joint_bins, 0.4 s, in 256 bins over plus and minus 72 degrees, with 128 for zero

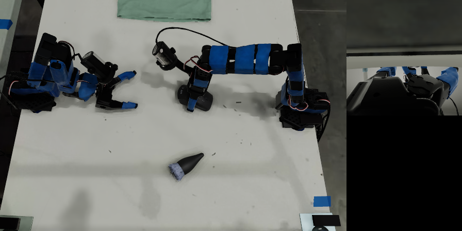R joints 10 28 -11 73 82, 21 -73 17, 0 0 -100, 95 -30 0, 51. L joints 3 32 72 -83 91, -7 88 18, -6 -94 -35, 100 -7 2, 77. Camera -276 -16 657, 34 0 -94, 7 -100 3

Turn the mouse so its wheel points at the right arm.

128 132 121 131 155 76 128 128 128 128 128 171
